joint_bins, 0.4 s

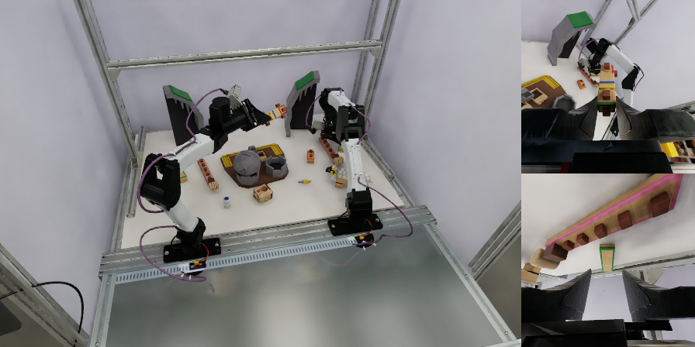R joints -4 143 133 -85 15 -69, 443 -413 60, -11 -23 -97, 91 -41 0, 60. L joints -38 71 60 11 20 -42, 286 -9 339, 55 -83 -2, -61 -42 67, 31. Camera -687 178 999, 72 -13 -69, -18 -98 0

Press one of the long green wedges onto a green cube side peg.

127 126 113 141 129 128 181 128 128 128 128 128 128 0
